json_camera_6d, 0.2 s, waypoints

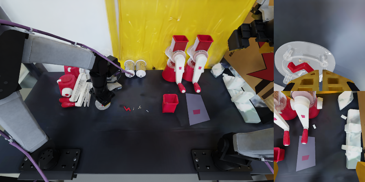R 361 -138 407, 1 23 97, 100 3 -2, 93. L -155 58 596, -5 67 74, 76 50 -40, 0. Camera 526, 1 -63 -78
{"right": {"position": [0.361, -0.138, 0.407], "rotation": [0.037, -0.973, 0.228, 0.999, 0.034, -0.016], "gripper": 0.093}, "left": {"position": [-0.155, 0.058, 0.596], "rotation": [0.642, -0.545, 0.538, 0.765, 0.501, -0.405], "gripper": 0.000}}

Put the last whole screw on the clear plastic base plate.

{"right": {"position": [0.360, -0.138, 0.407], "rotation": [0.037, -0.973, 0.228, 0.999, 0.035, -0.016], "gripper": 0.093}, "left": {"position": [-0.151, 0.041, 0.590], "rotation": [0.648, -0.587, 0.486, 0.762, 0.509, -0.401], "gripper": 0.000}}
